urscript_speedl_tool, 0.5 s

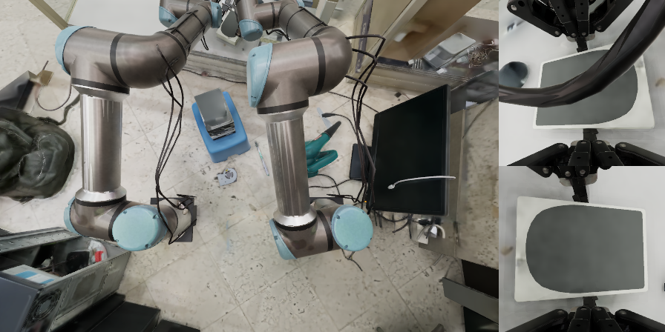R -22 812 767, -1 96 29, 47 -25 85, 0. L -137 807 820, 47 86 20, -42 42 -80, 1. Camera 838, 0 99 16, 100 0 0

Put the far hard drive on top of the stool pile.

speedl(in_tool([-0.004, -0.013, -0.038, 0.01, 0.01, -0.04]), a=5) # right
rq_move(254) # right
speedl(in_tool([0.022, 0.009, -0.035, 0.00, -0.02, -0.02]), a=5) # left
rq_move(255) # left
